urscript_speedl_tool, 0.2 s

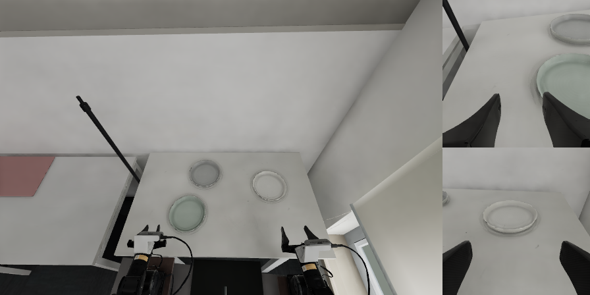R 283 773 209, -4 25 97, 100 0 4, 88. L -311 796 227, -6 43 90, 100 8 2, 41. Camera 921, -2 76 65, 100 2 0

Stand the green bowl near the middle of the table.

speedl(in_tool([0.000, 0.000, 0.000, 0.00, 0.00, 0.00]), a=5) # right
rq_move(0) # right
speedl(in_tool([-0.017, 0.003, 0.028, -0.05, -0.66, -0.14]), a=5) # left
rq_move(193) # left
